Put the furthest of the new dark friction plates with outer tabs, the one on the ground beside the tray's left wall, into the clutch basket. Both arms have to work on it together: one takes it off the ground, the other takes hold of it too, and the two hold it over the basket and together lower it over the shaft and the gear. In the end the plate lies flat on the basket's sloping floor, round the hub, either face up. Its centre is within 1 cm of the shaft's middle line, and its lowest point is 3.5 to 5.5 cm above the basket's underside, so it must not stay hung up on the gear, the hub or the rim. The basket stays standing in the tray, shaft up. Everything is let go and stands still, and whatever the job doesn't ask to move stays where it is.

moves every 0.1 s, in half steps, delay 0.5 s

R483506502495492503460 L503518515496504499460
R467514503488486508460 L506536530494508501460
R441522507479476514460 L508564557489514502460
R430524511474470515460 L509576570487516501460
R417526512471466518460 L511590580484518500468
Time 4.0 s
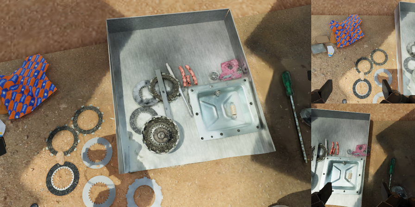C569 R591604310489588546597500523089e615554161 L417604267489589545597499525089e472553127

R413528512471464518467 L512590585484520500478
R411530511469464520477 L512592587484520500488
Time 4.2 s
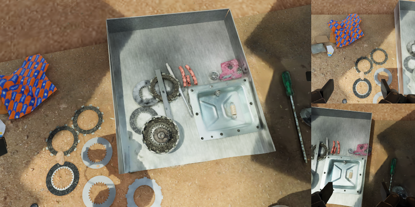C569 R589605310487589544596502526082e616553163 L417606268490590543597499523080e471551129

R413530513469464520486 L510592584484520500500
R415528516469462520495 L511596580484520500500
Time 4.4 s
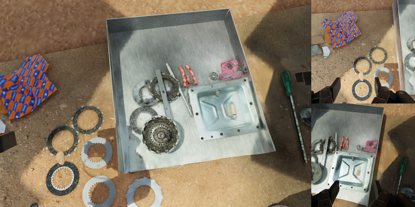C569 R582608310479591535593509535063e620548170 L418613274492591540598501518060e466544136

R415528514469462520500 L511598578484520500500
R413528513469464520500 L510604568484518500500
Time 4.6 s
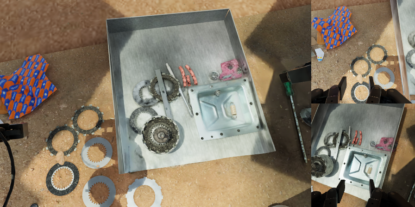C569 R574611311469593522587518545044e624541181 L419623282494594534599502511040e460536149

R413528513469464518500 L507608561482518500500
R415528516469464518500 L505614550482520500500
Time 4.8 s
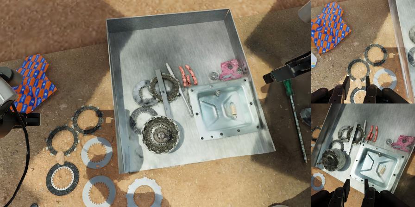C569 R564615312461592506579530554028e625535194 L421633290496596529600503503033e455529165

R415528516469464520500 L504616546484520500500
R422526518473466519500 L503608531485518501500
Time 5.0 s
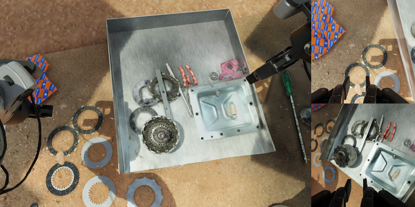C569 R555618313455589490569541560025e622530208 L422644298498597523600503495033e451527181

R429522515476470517500 L503600521487516501500
R444512512481476512500 L501578513490512500500
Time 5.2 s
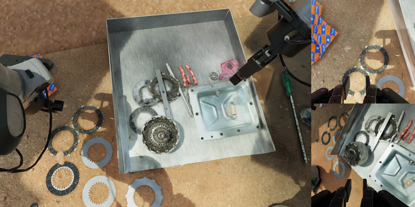C569 R546622313452584474557553563025e614527223 L423655304499599516599503488033e448528197

R457510511483480511500 L500566510494508501500
R472506508488486508500 L499544506
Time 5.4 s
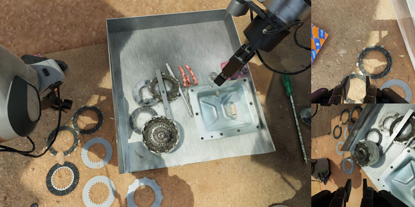C569 R537625314451577458545563563025e601527236 L424667309500600509598502480033e445531211

R478504505490492506500 L499530504
R491500504 L500512502
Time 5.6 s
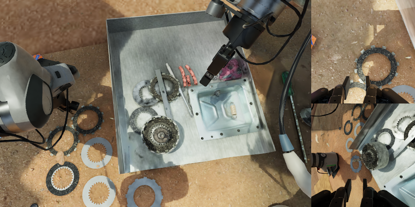C569 R529629315453569445533571562025e586531247 L424679312500600504597501474033e444536222

R498496502
hold
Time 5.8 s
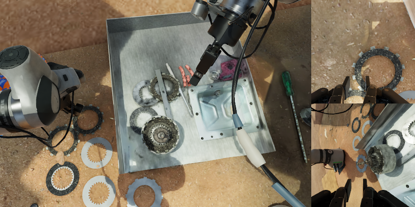C569 R524630316455563437525577559025e577536255 L424687313500600500595500470033e443540229

hold
hold
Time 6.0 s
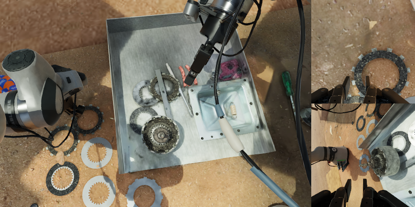C569 R521631316456559432520580557025e573540259 L424692313500600500595500469033e442543232

hold
L502506500
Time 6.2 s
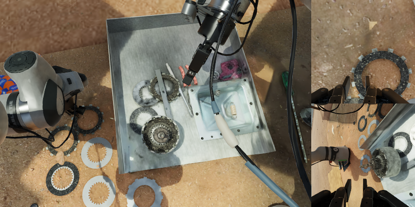C569 R520632317456558431519581556025e572541260 L424692313500600500595500469033e442543233

L502512500
L502516500
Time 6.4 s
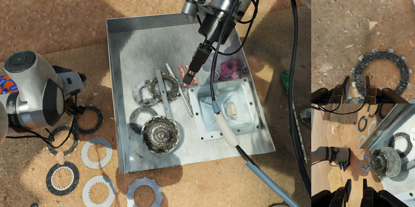C569 R520631317456558431519581556025e572541260 L424692313500600500595500469033e442543233

L502512502
L502510502
L500510502
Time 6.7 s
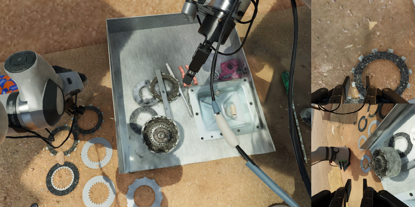C569 R520631317456558431519581556025e572541260 L424692313500600500595500469033e442543233

L500512500
L500512500
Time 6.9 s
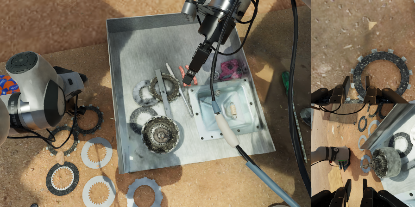C569 R520631317456558431519581556025e572541260 L424694313500600500595500469033e442544234

L500508500
L500500500
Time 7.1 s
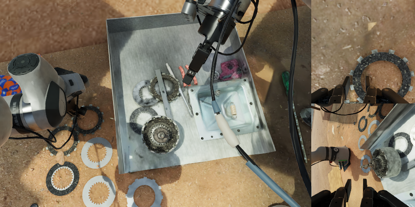C569 R520631317456558431519581556025e572541260 L425695313500600500595500469033e442545235

hold
hold
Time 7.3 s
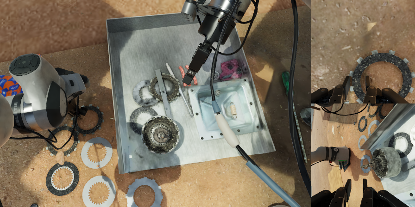C569 R520631317456558431519581556025e572541260 L425696313500600500595500469033e441545235

hold
L500500500500500500467
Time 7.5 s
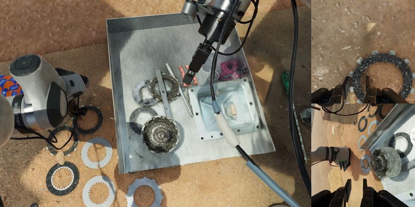C569 R520631317456558431519581556025e572541260 L425696313500600500595500469033e441545236

L500500500500500500467
L500500500500500500471
L500500498500500500478
R497502497 L498478498500500500479
R495504493500498500500 L497456497500500500479
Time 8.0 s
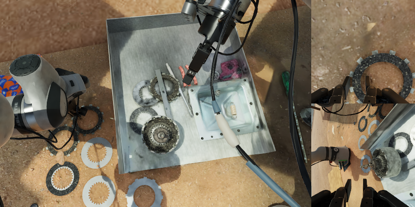C569 R520631316456558431519581556025e572541260 L425696313500600500595500469031e441545236

R492506488498496500500 L495416497
R491508486 L495394495
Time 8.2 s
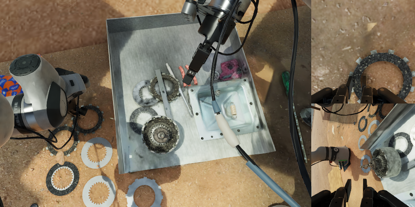C569 R520631316456558431519581556025e572541260 L425696314500600500595500469021e441545236

R487510483498496502500 L495380493
R488512481498496502500 L498378491
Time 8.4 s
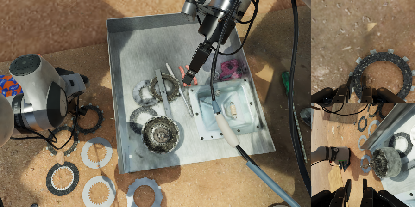C569 R520631316456558431519581556025e572541260 L425696314500600500595500469021e442545235

R488512481498494502500 L521384486507502497490
R487512483498496502500 L545392483515502497490
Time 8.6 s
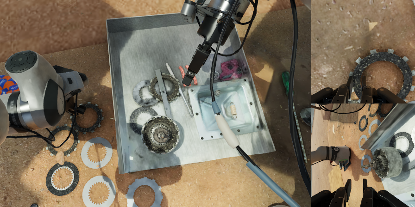C569 R519631315457558431519581556025e572541260 L424691314500600500595500469021e442542232

R487512483496496499500 L586424472522504495490
R487512483496496501500 L608450467524504495490
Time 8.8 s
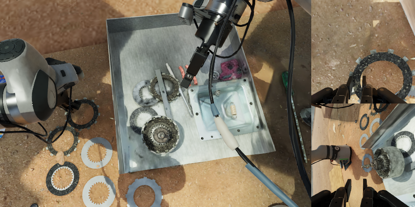C569 R519632314458557429518582555025e572541260 L424679314500600500595500469021e443537225

R487512483498496502500 L620474467524504495490
R487512483498496502500 L618478469524502495490
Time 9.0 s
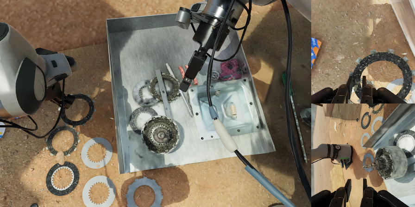C569 R517633311459556428516582555025e571541260 L424666313500600501595501469021e445533216

R488512481498496502500 L616478468524502493490
R488514481498496502500 L618480465524504495490
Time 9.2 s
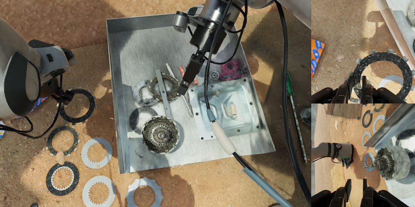C569 R516634309460555427515583554025e571541260 L429655312501600507595502468021e447529206

R487516483498496502500 L617488460524504495490
R487514483498496502500 L616492456524502495490
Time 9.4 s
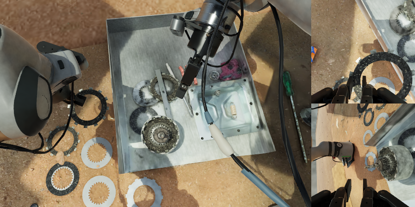C569 R515635307461554425514584553025e570541260 L441651308503599516594503467021e450527196

R489512485 L599504452522502495490
R491512486 L587510450519502496490
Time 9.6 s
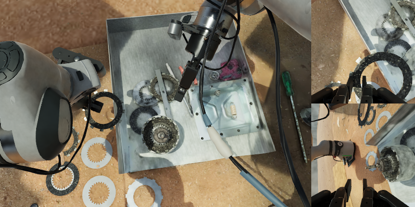C569 R514636305462553424513584552025e569542260 L454649306504597524594504466021e452526188

R492510490 L565512457515502495490
R492508490 L551512462513500497490
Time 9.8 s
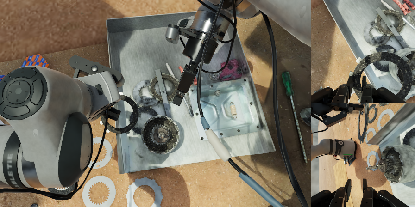C569 R513637303463552423512585552025e569542260 L466647302507595532593506465021e454527181

R493504494 L530508474509500498490
R495504497 L523506480506500499490
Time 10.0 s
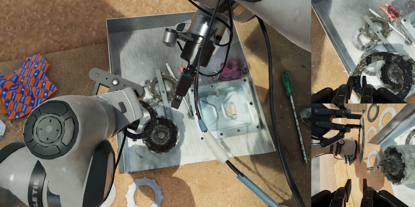C569 R512639301465551422511585551025e568542260 L478647297509592539593507464021e455527175

R496502499 L508500493
hold
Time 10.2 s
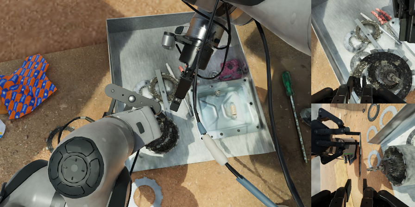C569 R512640300465551422511585551025e568542260 L486648292510589545593508463021e456527172

hold
hold
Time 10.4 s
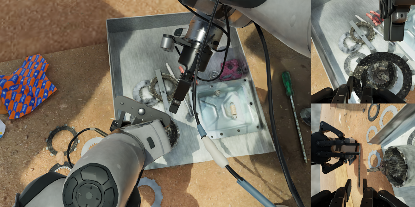C569 R511640299465551422511585551025e568542259 L491649289511587548593508463021e457528170

hold
hold
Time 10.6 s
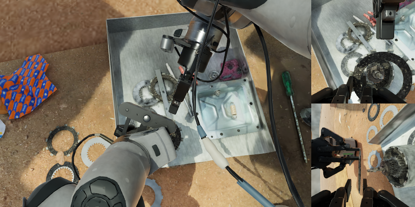C569 R511641299465551422511585551025e568542259 L493650287512586550593509463021e458528170

hold
hold
